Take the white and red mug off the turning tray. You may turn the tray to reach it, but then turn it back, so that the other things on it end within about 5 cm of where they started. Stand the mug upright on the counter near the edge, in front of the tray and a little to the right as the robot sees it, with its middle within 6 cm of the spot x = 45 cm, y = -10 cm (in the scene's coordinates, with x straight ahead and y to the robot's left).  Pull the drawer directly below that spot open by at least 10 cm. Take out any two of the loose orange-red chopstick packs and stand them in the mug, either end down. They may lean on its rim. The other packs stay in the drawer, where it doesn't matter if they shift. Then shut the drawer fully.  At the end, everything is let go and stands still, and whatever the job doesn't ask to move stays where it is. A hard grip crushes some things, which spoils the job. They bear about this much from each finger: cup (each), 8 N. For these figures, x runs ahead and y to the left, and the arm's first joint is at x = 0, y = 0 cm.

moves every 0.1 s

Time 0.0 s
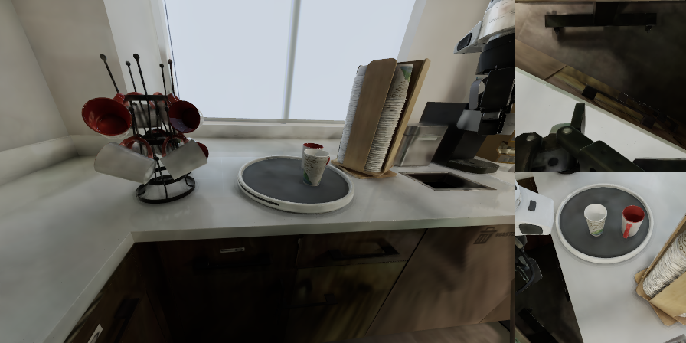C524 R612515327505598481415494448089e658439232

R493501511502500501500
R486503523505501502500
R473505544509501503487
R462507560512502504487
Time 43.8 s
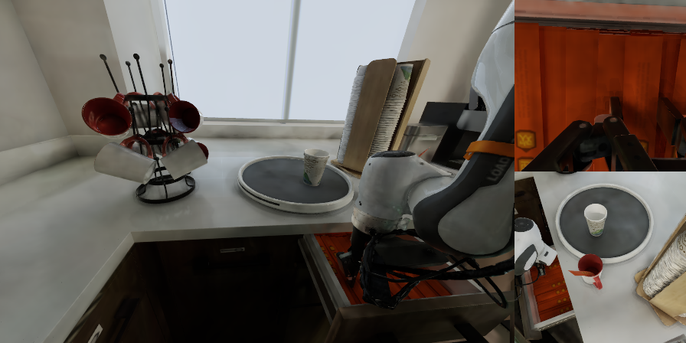C524 R569611318501599489401500489036e612446299

R499502501
hold
hold
hold
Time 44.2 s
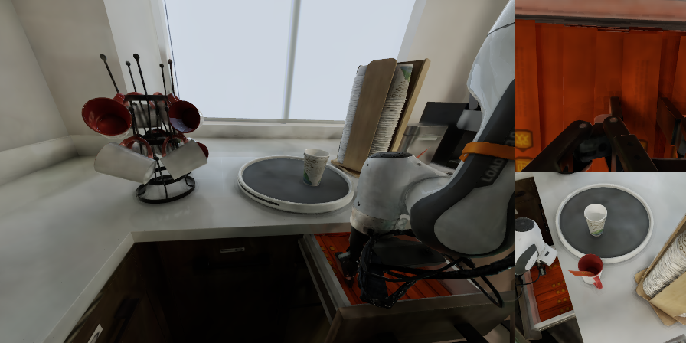C524 R568612318501599489401500489036e612447300

hold
hold
R501500499500500500495
R501500498500500500495
R501500498500500500491
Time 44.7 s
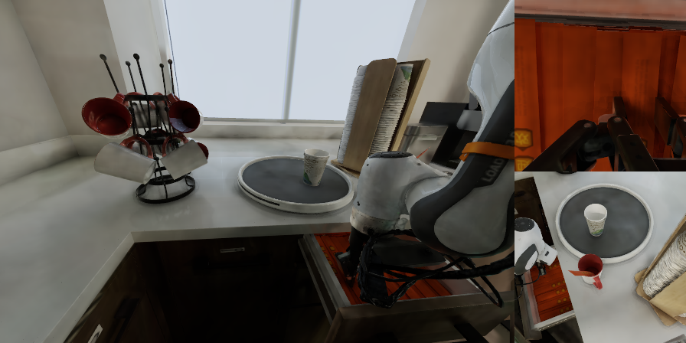C524 R568612318501599490401500489030e611447300

R501500497500500500495
R501500497500500500491
R501501497500500500495
R502501497500500500476
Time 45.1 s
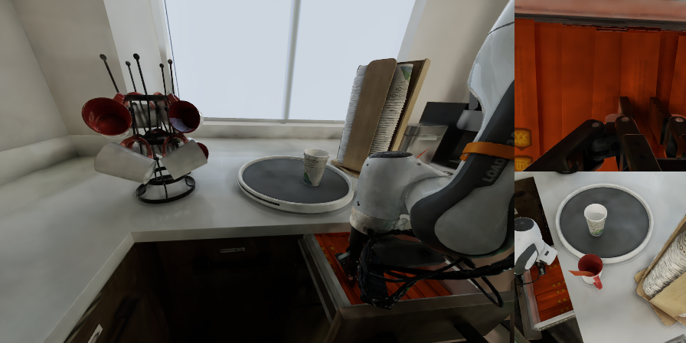C524 R568612318501599490401500488020e611447299

R502501497500500500480
R502501497500501500481
R503501497500501500481
R502501497
R502501497
R502501497
R503501497
R503501497
R502501497
R502489498
R501476499
R513461509496497497490
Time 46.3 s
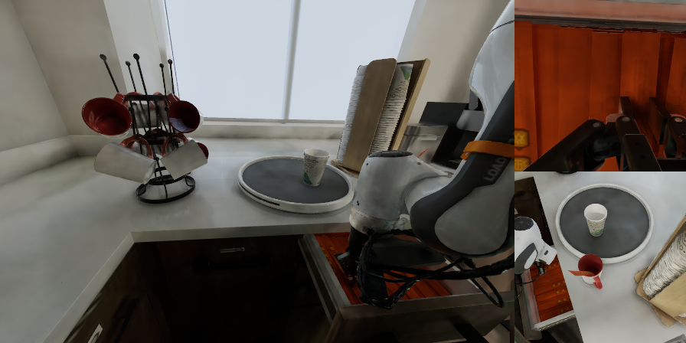C524 R568610317501599489401500488020e613445298

R528446520492494493490
R545441525487489489490
R555442523484486487490
R553446496480484486490
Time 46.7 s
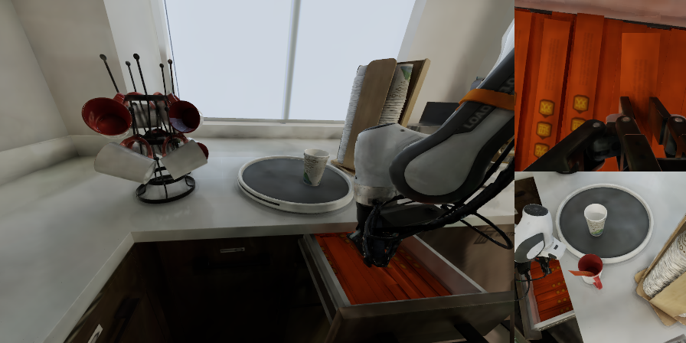C524 R578598323513597479402508480020e620439291

R548451471477483487490
R541448455475483488490
R538444450474483489490
R534431461476485490490
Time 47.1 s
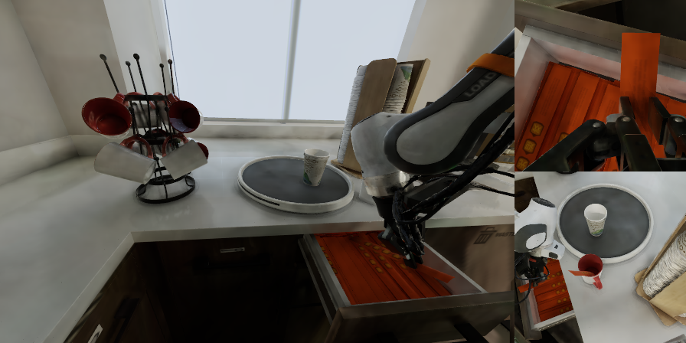C524 R595583311536583458411517458020e623436282

R530420473477487492490
R522411489479489494490
R517407500481491497490
R512408513483494498490
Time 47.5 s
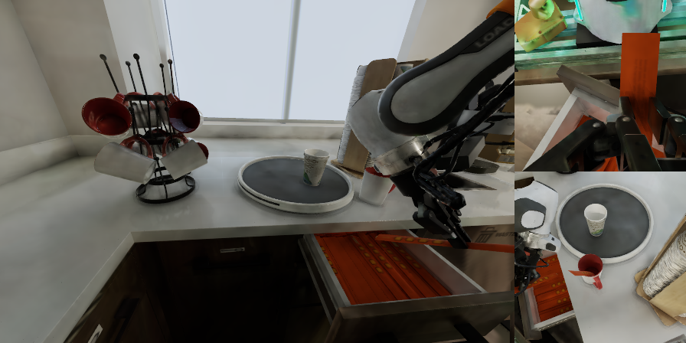C524 R604559307549569447419515444020e626433274

R510410523484496499490
R508414535486497500490
R506418544487497500490
R505424553487498500490
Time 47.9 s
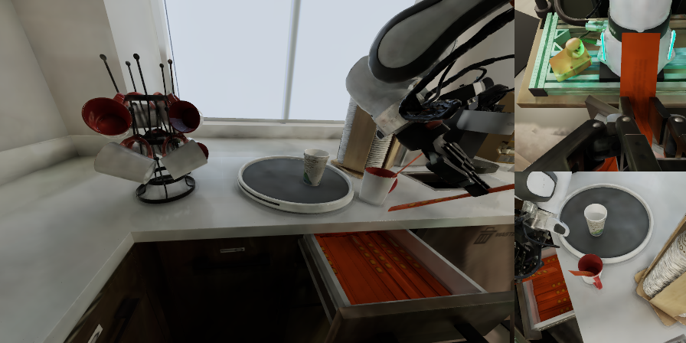C524 R607534316553561441421511440020e627433274

R504429558486499499490
R506439567484500498490
R507448574482500496490
R509462580480501495490
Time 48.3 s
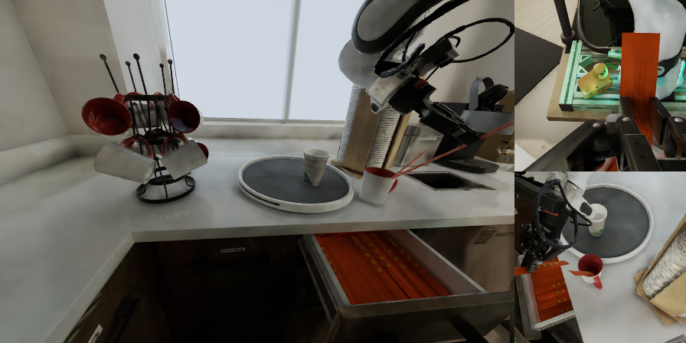C524 R612514333557551436422508437020e626437286

R510472584479502494490
R508485574481502496490
R505492564483502497490
R499496542488502500490
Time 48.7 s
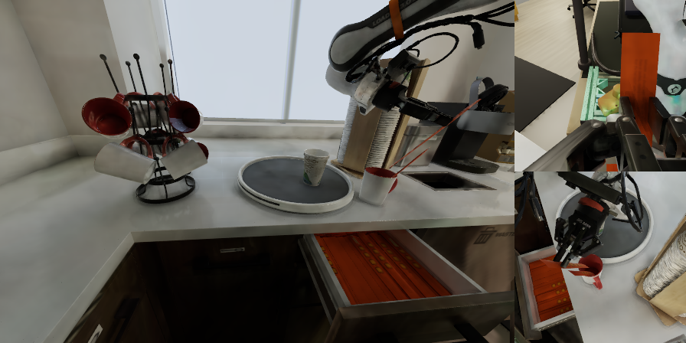C524 R617509351560537429422505437020e622448307

R495496525492501501490
R493494513496501503490
R494492507497500503490
R496491504498500504490
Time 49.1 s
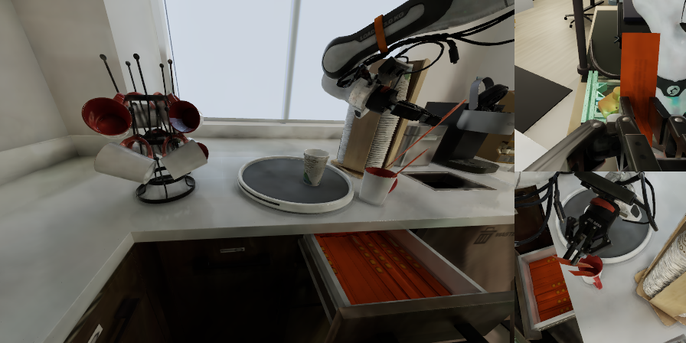C524 R616510357559532426421503438020e621455314

R497493502498499503490
R498496502498499503490
hold
hold
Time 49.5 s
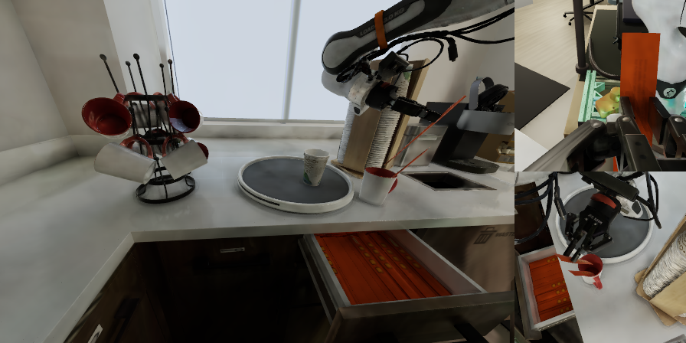C524 R615508357559533426422500438020e620455314

hold
hold
hold
hold
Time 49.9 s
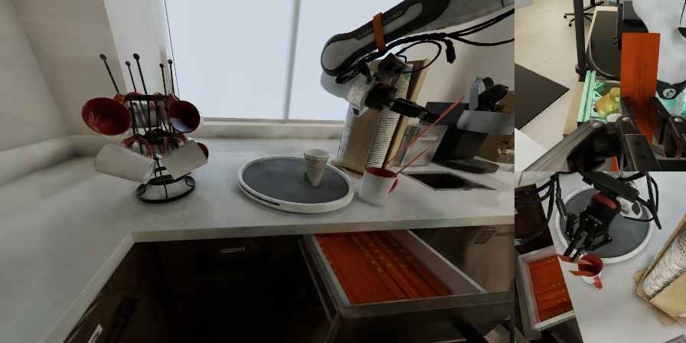C524 R615509357559532426422500438020e620455315

hold
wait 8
R499507500
R498514501
R496527504
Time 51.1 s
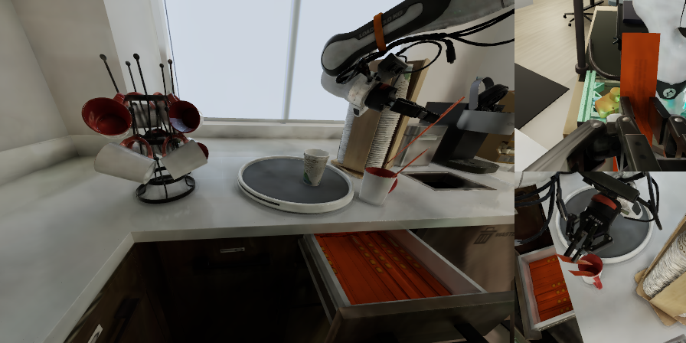C524 R615509358559532426422499438020e620456316

R495540506
R493553508
R491561508
R490560507
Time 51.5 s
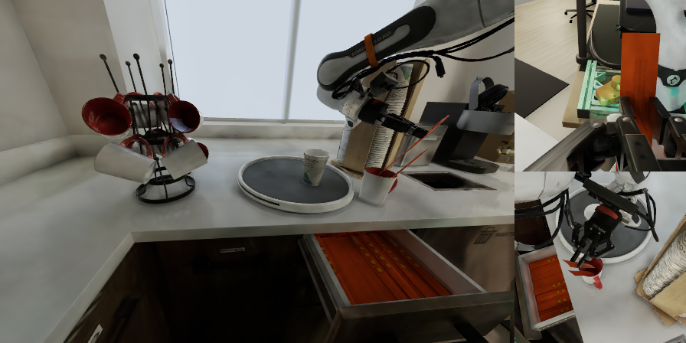C524 R614521360559532426423498437020e619460319

R490556507502502498490
R490546505502502498490
R491537504503502498490
R492524503503502499516
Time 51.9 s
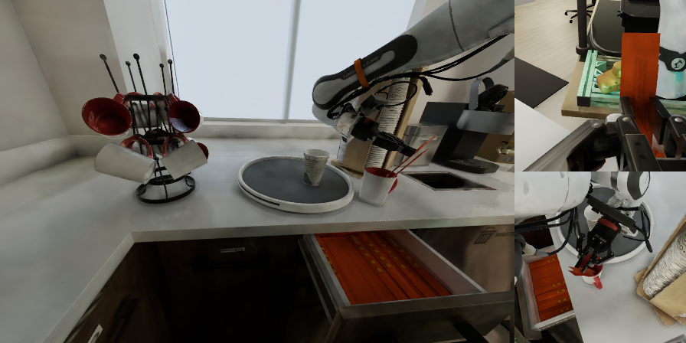C524 R614534361560531426423497437020e618465323

R492515503504502499516
R493509502504502499516
R493507502504502499508
R493507502504502499500
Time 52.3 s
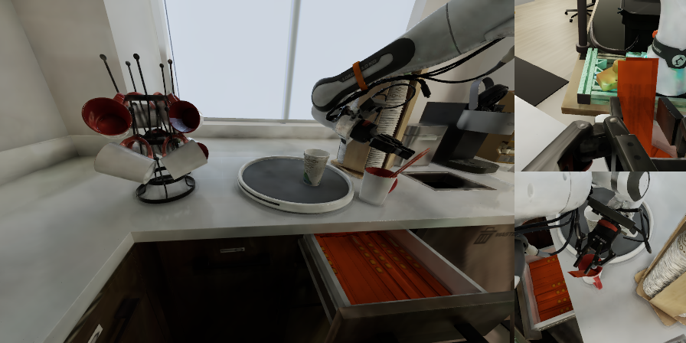C524 R613535362560531426423498437036e618466324

R494508502503502499500
R494507500
R495505500
R497504500
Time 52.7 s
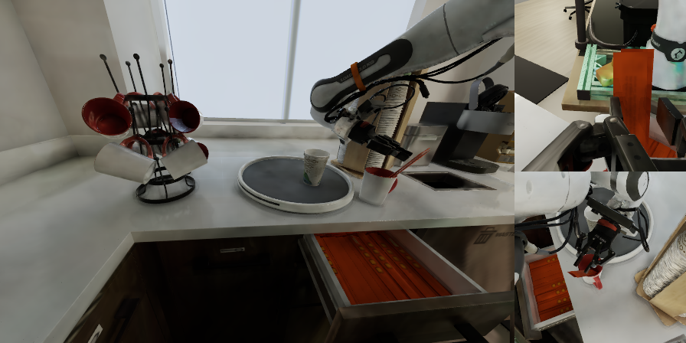C524 R612536362559532426422500438036e617466324

R499502500
hold
hold
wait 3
R491497504501500501500
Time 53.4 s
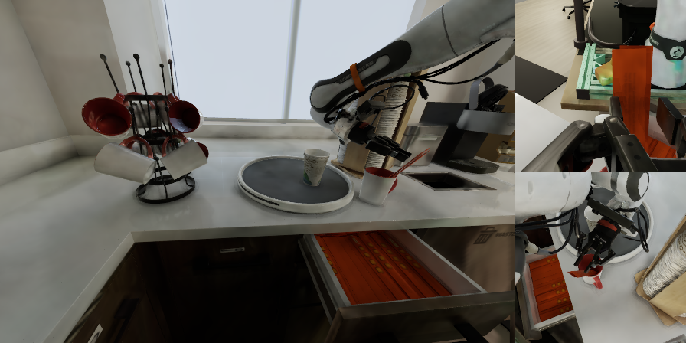C524 R611537362558533426421500438036e617467324

R481495509503500501500
R466501490510501500500
R455507469516501500500
R450515448522501499500
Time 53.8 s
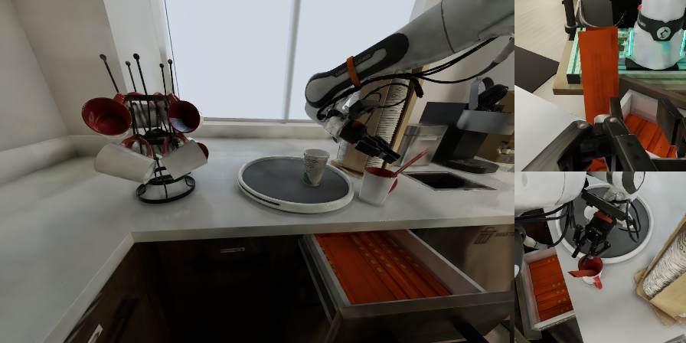C524 R603539362556539427420504440036e615467323

R452516432525500499500
R465520420526500499500
R478524413527501499500
R494532409526501498500
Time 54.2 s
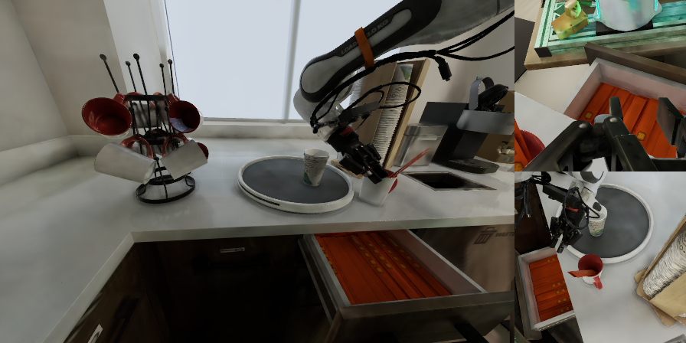C524 R583548342554558439418519446036e613452308

R506538408525502498500
R513543409525502499500
R516546412525501499500
R516548415525501499500
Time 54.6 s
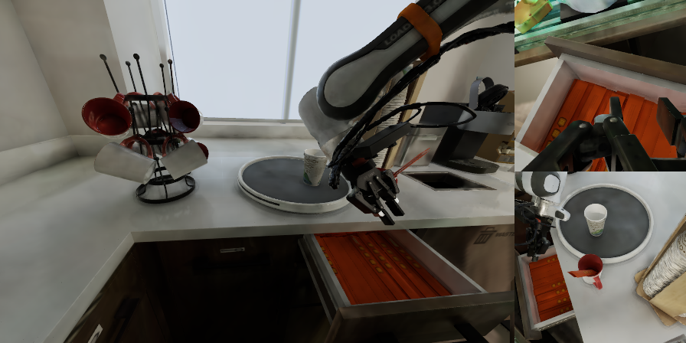C524 R579562318553570452417531455036e615441291

R515549418525501500500
R514550421525501500500
R514551425525501500500
R513553432526500500500
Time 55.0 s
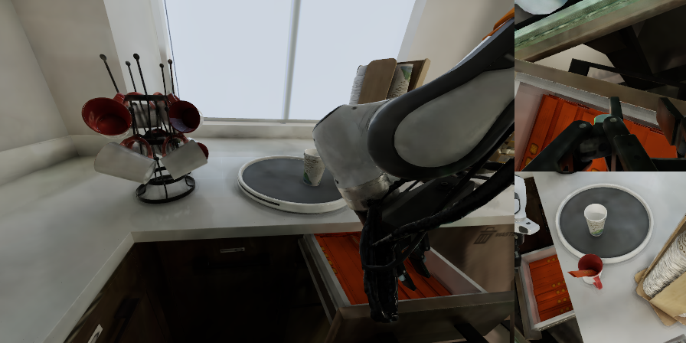C524 R577579295551580468415541466036e615437280

R511556439526500500500
R509558454526500500500
R506562467526500500500
R502565478524500499500
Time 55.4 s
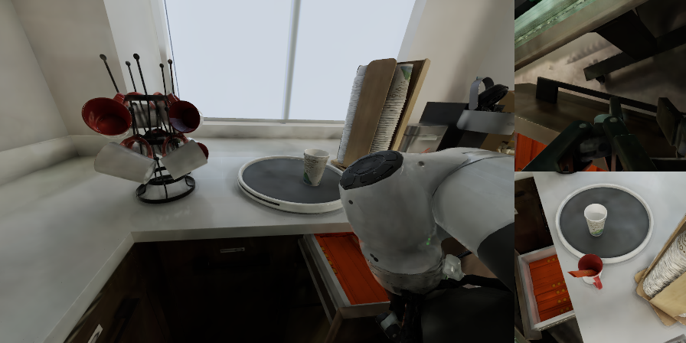C524 R577595281550586490414548482036e609439278

R499568484521500499500
R498560496518499500500
R496551507515498500500
R495532519512496501500
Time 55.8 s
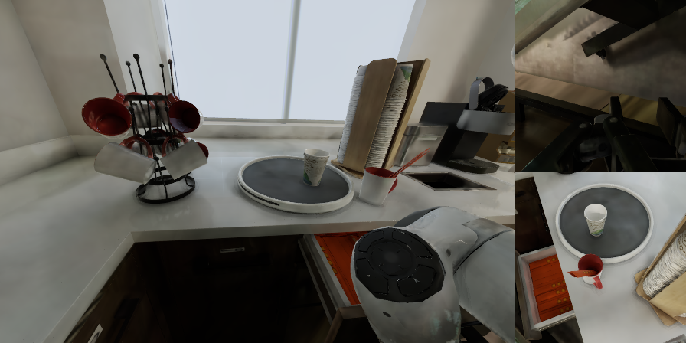C524 R576611279550586506414550493036e595448285

R495518528509495501500
R495507539507494502500
R495501550507492503500
R495499566507491503500
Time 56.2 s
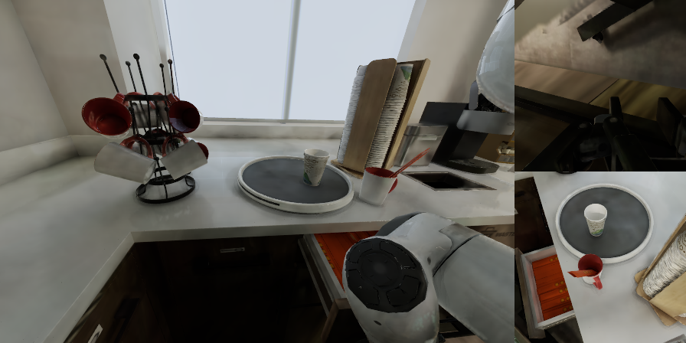C524 R575615287548587512413549496036e592451287

R494498578507491503500
R494497584507491503500
R494496586506491503500
R494496583505490503500
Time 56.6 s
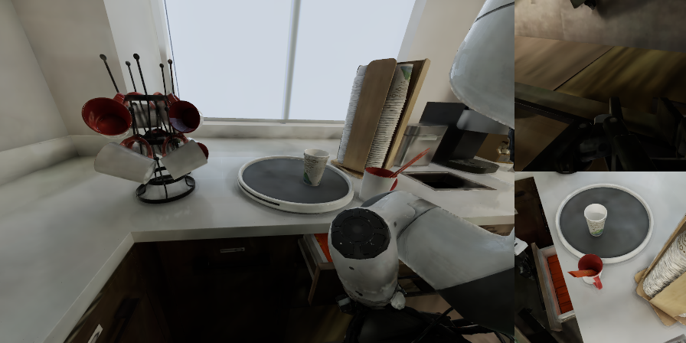C524 R573615308544587520411546499036e593452290

R494497580505489503500
R496498565503490502500
R497499552502490500500
R498499536500491499500
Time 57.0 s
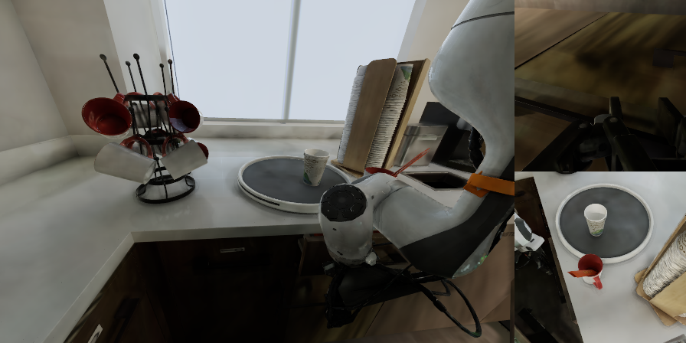C524 R571614328541587526410543499036e595453294

R498501526499492499500
R499502520498492499500
R500503518497493498500
R501502514497493498500
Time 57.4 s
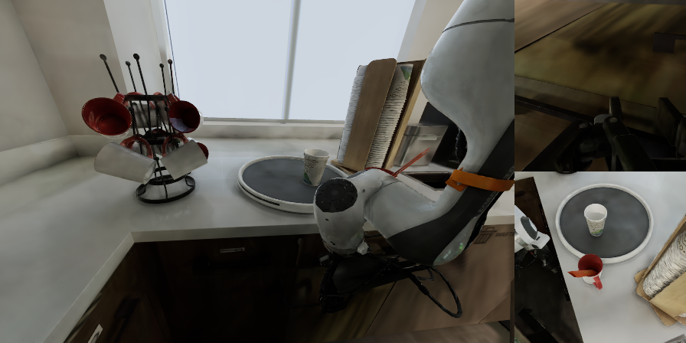C524 R570614333541587527410543499036e595454296

R501502512498493498500
R501501509498493498500
R501500509498493499500
R501499509498493499500
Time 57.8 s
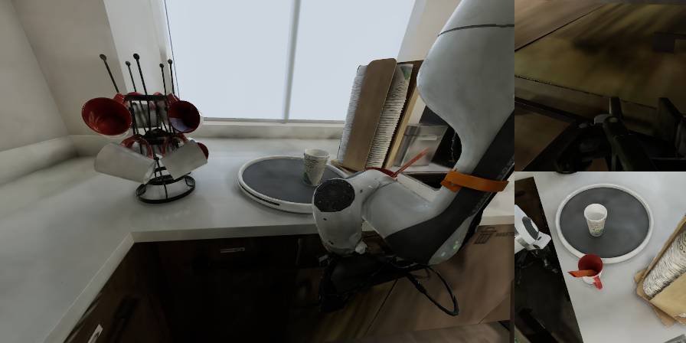C524 R570615334541587527410543499036e594454296

R501498509498493499500
R501498509499494499500
R501498509499494499500
R504497498499494500509
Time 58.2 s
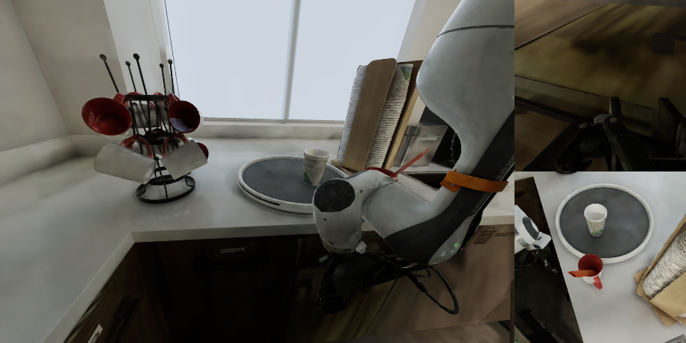C524 R570615333541587526410543497036e594454296

R506495487499495500509
R511493466498495501525
R516491446497496502518
R519488429497497503533
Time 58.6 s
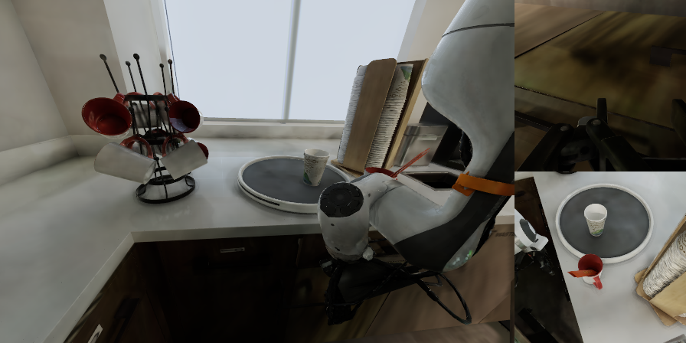C524 R571616327539589525409542495061e595453295

R521484422498497503523
R520483431499498502523
R519483442500498502514
R515485462500498502508
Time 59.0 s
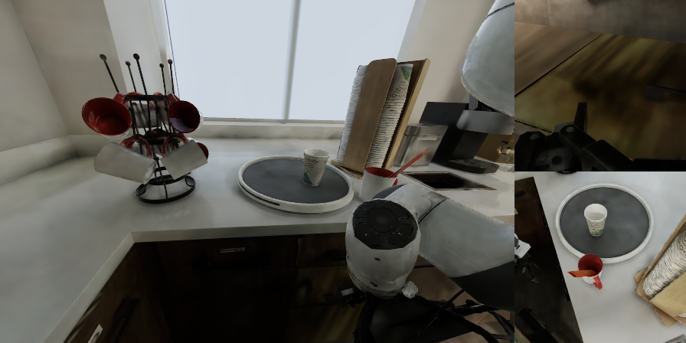C524 R574614309537590524409540493087e596449289

R512488477
R510490487
R509492491
R508494491
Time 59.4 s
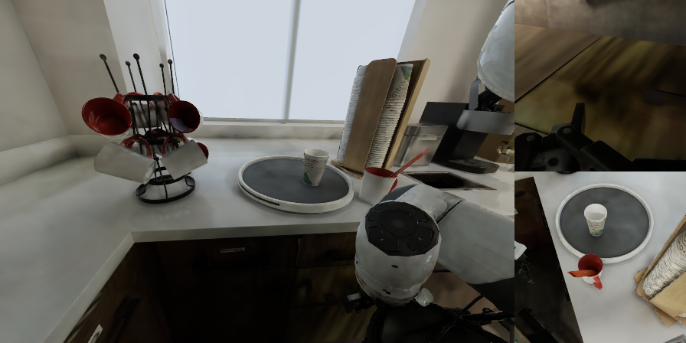C524 R575613307536590524408539493089e598447287

R509494491
R507494492
R505495494
R502496497
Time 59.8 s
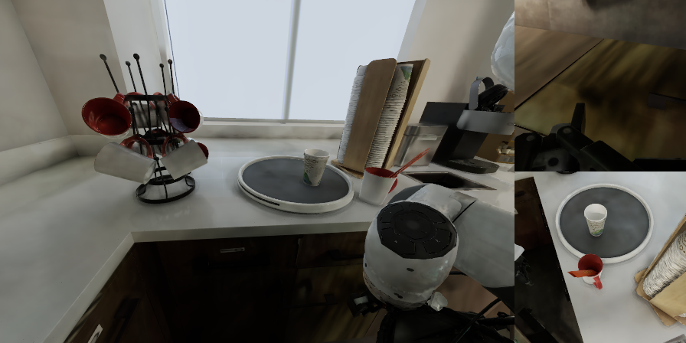C524 R577612304536590524408539492089e599446286

hold
hold
R498502501
R499502501
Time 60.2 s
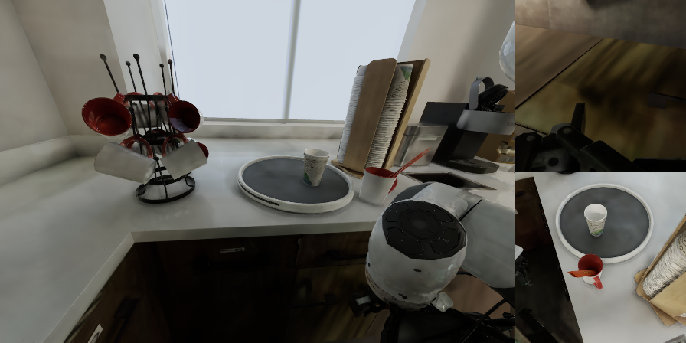C524 R577611304536590524408539492088e600445285

R499502501
R499502501
R499502501
R499502501
R499502501
R499502501
R499502501
R499502501
R499503501
R499502501
R500502500
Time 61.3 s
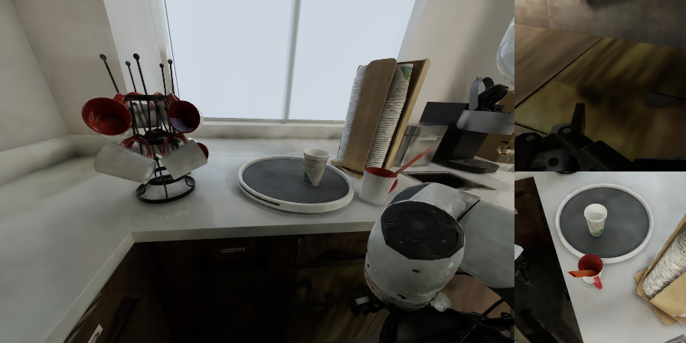C524 R577611304536590524408539492088e600445285

hold
hold
hold
hold
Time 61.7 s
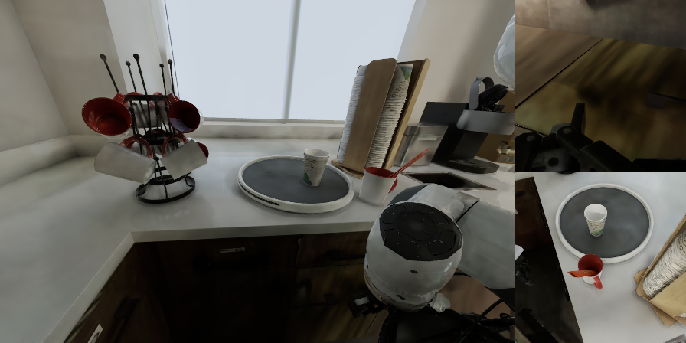C524 R577612304536590524408539492089e599446286

hold
hold
hold
hold
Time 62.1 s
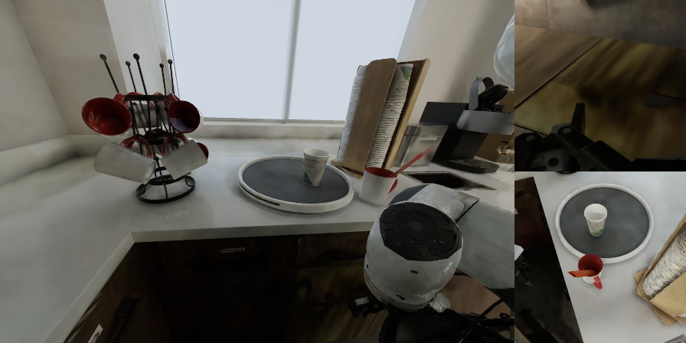C524 R577612304536590524408539492089e599446286

hold
hold
hold
hold
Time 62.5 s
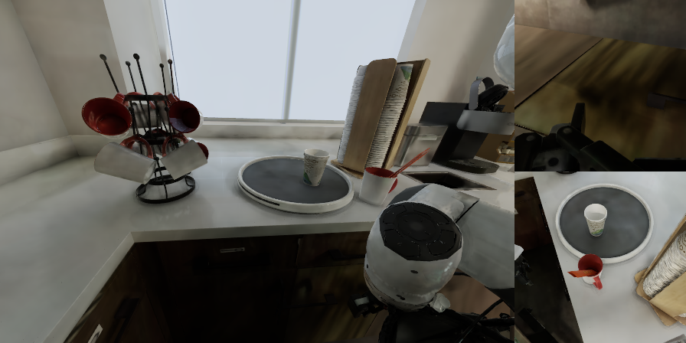C524 R577612304536590524408539492089e599446286

hold
hold
hold
hold
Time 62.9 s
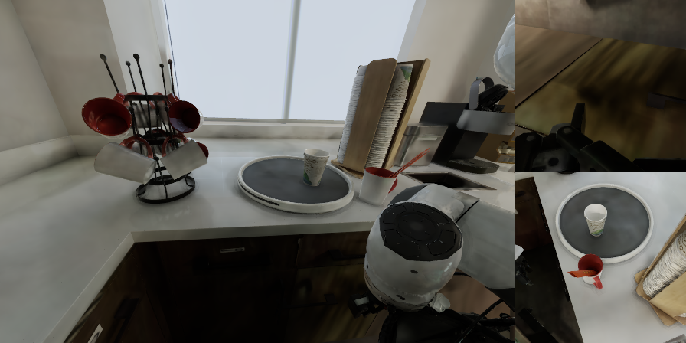C524 R577612304536590524408539492089e599446286

done
